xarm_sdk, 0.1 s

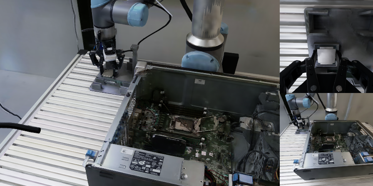R 375 86 17, 0 0 -100, -100 0 0, 51. Camera 39 921 639, 18 -75 -63, -97 -24 0
arm.set_servo_cartesian([375.1, 86.0, 16.7, -179.8, 0.0, -90.1])
arm.set_gripper_position(490)

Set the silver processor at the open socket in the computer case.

arm.set_servo_cartesian([375.0, 86.0, 16.5, -179.7, 0.0, -90.1])
arm.set_gripper_position(458)
